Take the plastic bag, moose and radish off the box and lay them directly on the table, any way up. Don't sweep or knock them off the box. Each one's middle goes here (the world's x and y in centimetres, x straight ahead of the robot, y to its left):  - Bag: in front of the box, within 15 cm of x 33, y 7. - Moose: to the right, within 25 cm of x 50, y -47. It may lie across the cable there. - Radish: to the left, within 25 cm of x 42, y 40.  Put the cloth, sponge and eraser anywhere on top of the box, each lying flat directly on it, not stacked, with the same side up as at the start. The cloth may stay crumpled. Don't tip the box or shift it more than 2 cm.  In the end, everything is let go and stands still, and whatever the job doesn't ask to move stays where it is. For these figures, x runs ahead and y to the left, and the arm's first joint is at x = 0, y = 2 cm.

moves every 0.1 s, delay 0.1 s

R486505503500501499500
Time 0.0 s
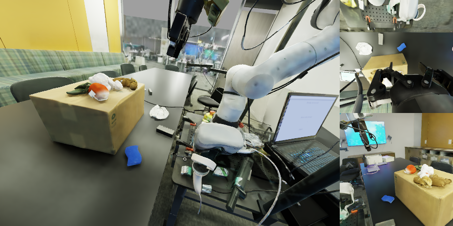C529 R500506359478597498477493403089e634450360

R473511506500503498500
R461514509500504497500
R453517511500506496500
R448516512500506495500
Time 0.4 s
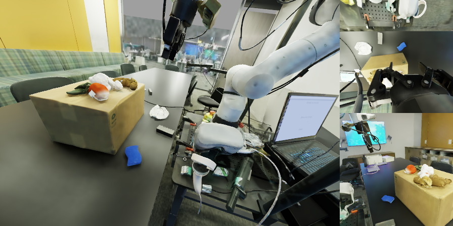C529 R495510360479598498476493403089e629447360

R447514512501506495500
R445514512501506495500
R445513512501507495500
R446513512501507496500
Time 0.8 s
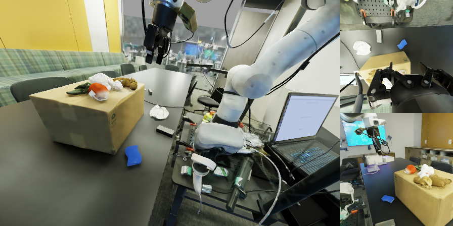C529 R483515363483598498470493405089e613439360

R446513512501506496500
R446513512501506496500
R447513512501506496500
R446513513501506496500
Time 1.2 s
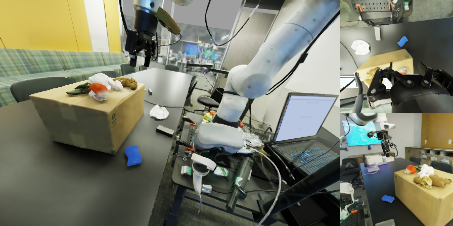C529 R469520366487599498465494406089e596434362

R445513513501506496500
R446513513501506496500
R445514512501506496500
R444514512501507497500
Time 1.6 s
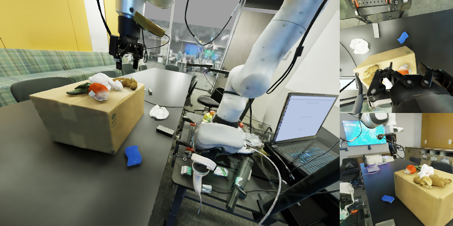C529 R456525369491600499460496408089e579433366

R446514512501507497500
R446514512500506496500
R447513512500506496500
R450512512500506496500
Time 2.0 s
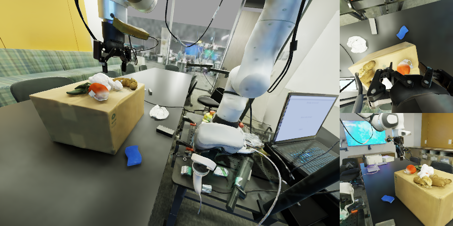C529 R443530371494600500455497411089e563435370

R462508510500505496500
R467506509501504496500
R472503508501504497500
R475501507501504497500
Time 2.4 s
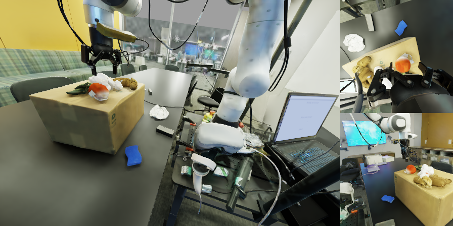C529 R432535374496600499452498412089e551440374

R479501506501503497500
R482501505501503497500
R484500504501502498500
R486500504501502498500
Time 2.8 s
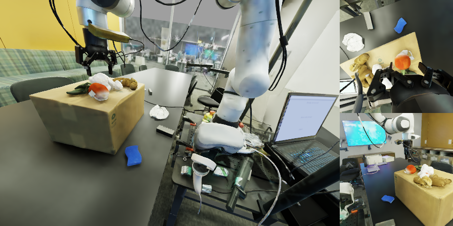C529 R426537375498600499450498413089e544443376

R487499504501502498500
R488499504501502498500
R489499504502502498500
R492498504502502498500
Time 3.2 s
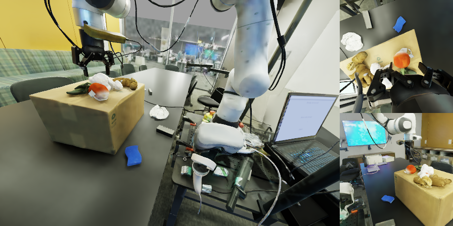C529 R423538375499600498449498414089e541445377

R495497503
R497496503
R498496503
R499496504
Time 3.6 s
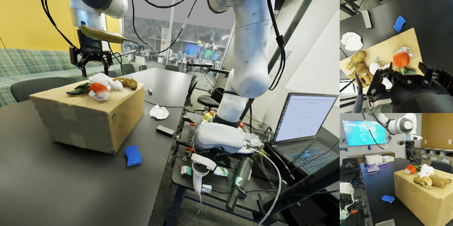C529 R422538375500600499449499414089e539446377

R499496503
R499498502
hold
hold
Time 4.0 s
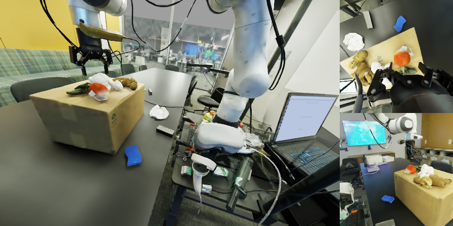C529 R421537376500600500448500415089e539446377

hold
hold
hold
hold
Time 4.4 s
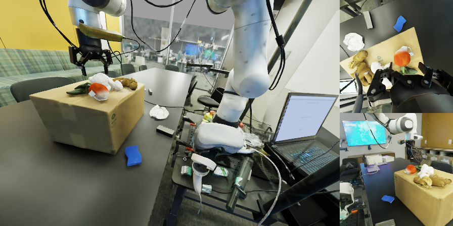C529 R421537376501600500448501415089e538447377

hold
R496512503
R492524506
R490537506500499501500
R489545505
R491547502
R495546500
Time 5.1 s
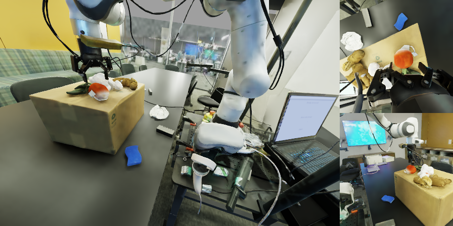C529 R420546378502600500448501415089e535449378

R498535500
R500525500
R501513500
R502506500
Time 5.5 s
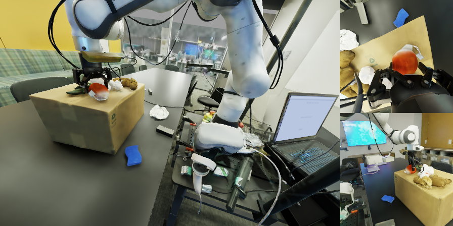C529 R418557378502600500449501414089e531453379

R502503500
R502502500
R502503500500500502460
R503503501500500502460
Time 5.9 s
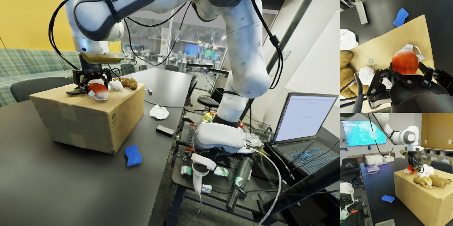C529 R418558378502600500449501414087e530453379

R503503501500500502460
R503503501500500502460
R504503500500500501460
R504502500500500500460
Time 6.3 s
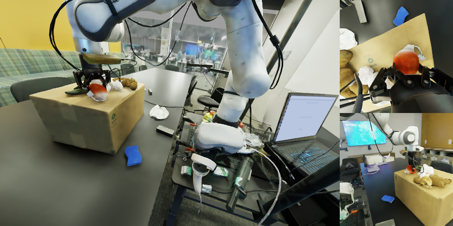C529 R418558378500600500449500414073e531453379

R504495500500500500460
R504487500
R504471500
R504455499
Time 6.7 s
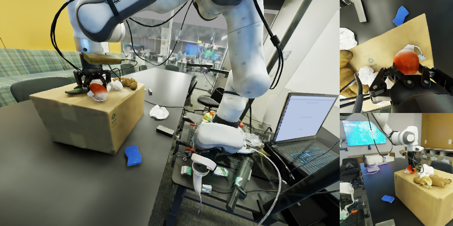C529 R418557378499600500449500414073e532452379

R506445483
R507439467
R505452467
R503468474
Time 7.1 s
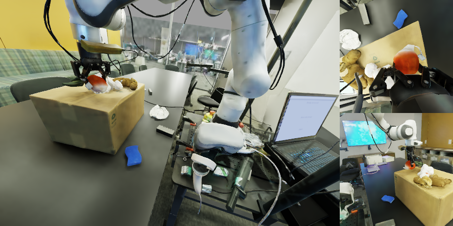C529 R419546375498600502449501414073e536448377

R501483486497500498490
R499491494497501498490
R498494497497501498490
R496495498
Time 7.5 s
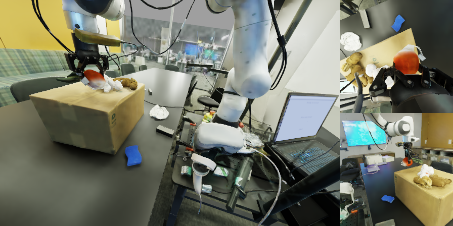C529 R421541370499600502449501414073e538447375

R496497498
R496500498
R497502499
R498502499
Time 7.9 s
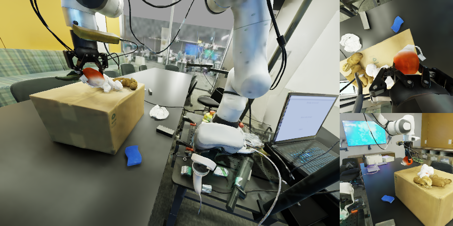C529 R420539370500600500448500415073e537447375

hold
hold
hold
hold
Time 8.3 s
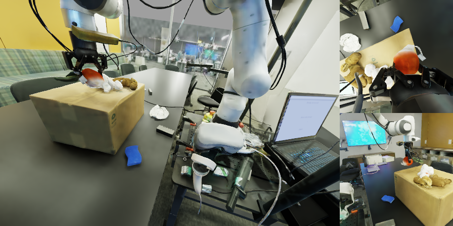C529 R420540370500600500448500415073e536448376

hold
hold
hold
hold
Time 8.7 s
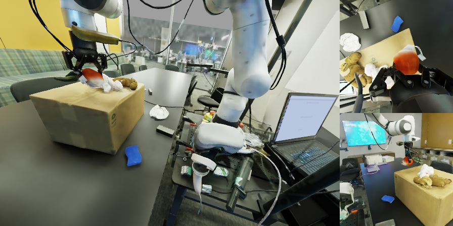C529 R420540370500600500448500414073e537448375

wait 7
R504497486
R506495471
R508494462
R510496455
R511500452
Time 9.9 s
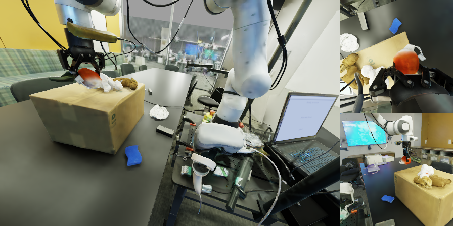C529 R420539362500600499450499413073e537447374

R512504456
R513509458502503500490
R513513459502503500490
R512515462502503501490
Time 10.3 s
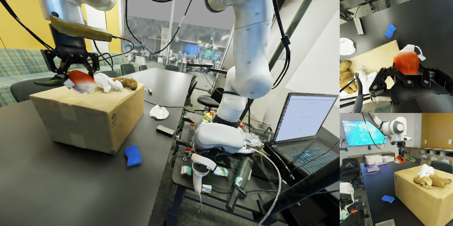C529 R423539348501600498451499413073e538447370

R511520463502503502490
R510524464502503502490
R508525468502503503490
R508531470502502503490
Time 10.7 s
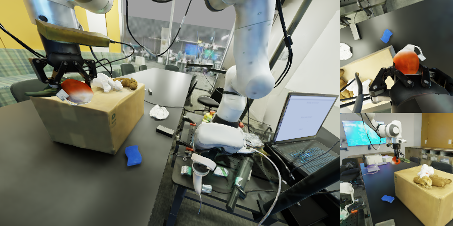C529 R427543335503600498451499413073e538447367

R508535471503502503490
R507537474503502503490
R507542476502504503490
R507546478502506503490
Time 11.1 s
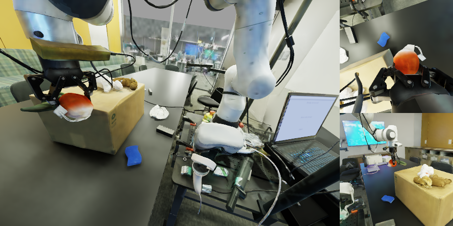C529 R431551326502600498451500413073e537448365

R506545482502506503490
R507547485502507503490
R507548486502507503490
R507547489502507503490
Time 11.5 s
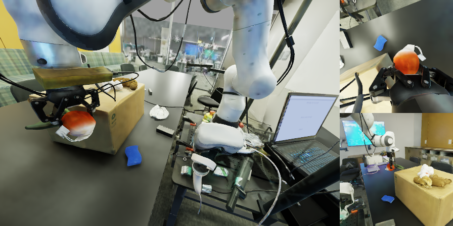C529 R435563320502600498447500415073e535450363

R507549490502508503490
R507550492502508503490
R507548493502508503490
R507549493502507503490
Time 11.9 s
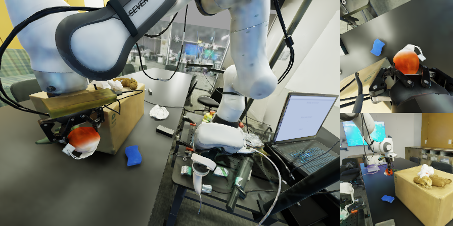C529 R439576317502600499442500419073e532453361

R507550493502507503490
R507548493502507503490
R507550493502507503490
R507551493501507503490
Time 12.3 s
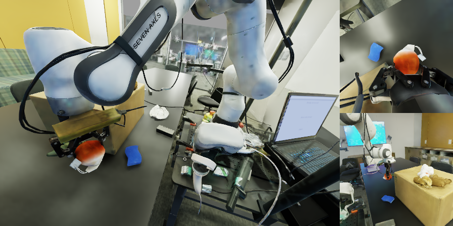C529 R442589315503600499437501422073e528457359

R506549494501507503490
R505551495501507503490
R504552495502507503490
R503550495502507503490
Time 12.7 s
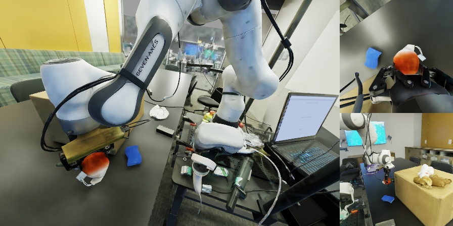C529 R445602314502600499433501426073e524462357

R501549496502506503490
R498547496501505503490
R494540497501503503490
R492533497501502503490
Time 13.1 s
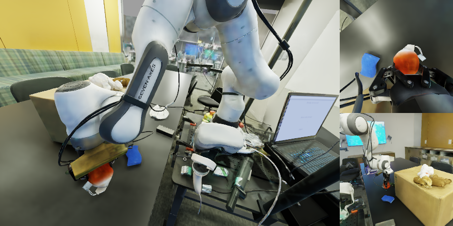C529 R447615313503600499429501430073e519468354

R491524497502502503517
R491516497502501503517
R492511497502501503517
R493508497501501503510
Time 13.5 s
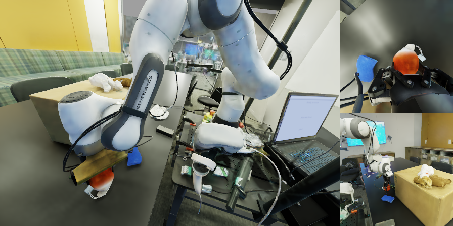C529 R447620313503600499428501430084e517472353

R494497498501501503500
R494488498501501503500
R498467502501502502500
R503447507502503502500
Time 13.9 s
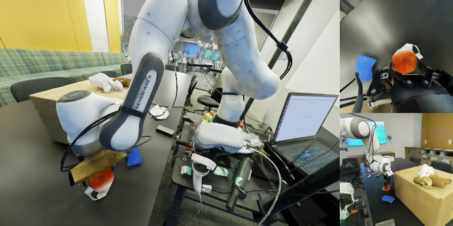C529 R445619312501600499428500430089e518471353

R515448519502505501500
R528457530501506500500
R535471535501507499500
R540487539501507499500
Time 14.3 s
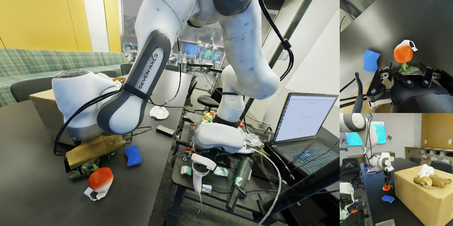C529 R445606317500600500427499432089e523463356

R541497539500507500500
R538502536499506501500
R536506536499506501500
R534507536499506501500
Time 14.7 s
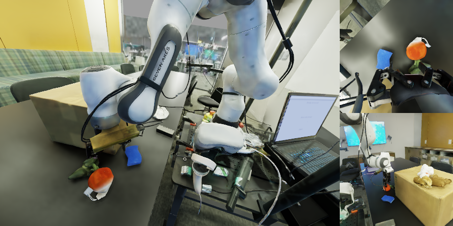C529 R455605328501600500423501437089e528456360

R530507534500505502500
R522504525500503502500
R519503520500503502500
R516502517499502502500
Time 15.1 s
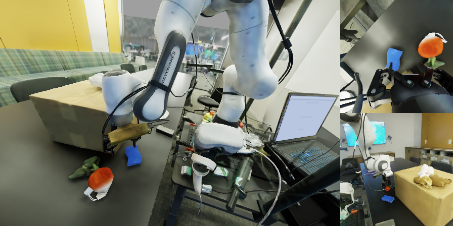C529 R462608338502600501420502441089e530454363

R514502516499502502500
R513502515499502502500
R511501513
R510501511
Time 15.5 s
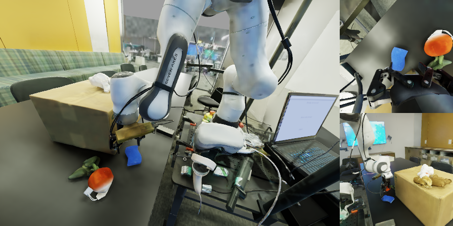C529 R466609342502600500418502442089e530453364

R509500509
R508500509500501503500
R507500509
R507499508
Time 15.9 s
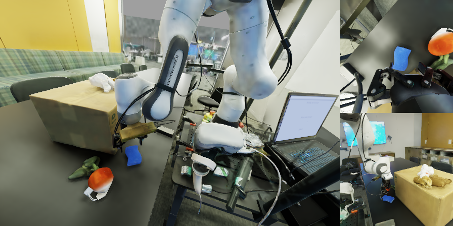C529 R468610345502600500418502443089e531453365

R505498505
R504497503
R502497502
R502497502
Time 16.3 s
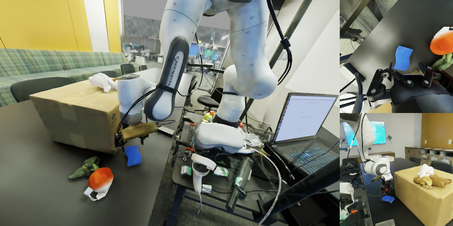C529 R469611346502600500417502444089e531453365

R502497501
R502497501
R502497501
R502498501
hold
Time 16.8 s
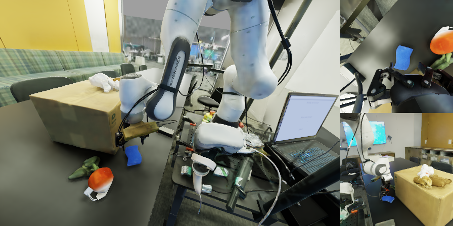C529 R469610347500600500417500444089e531452365

hold
hold
hold
hold
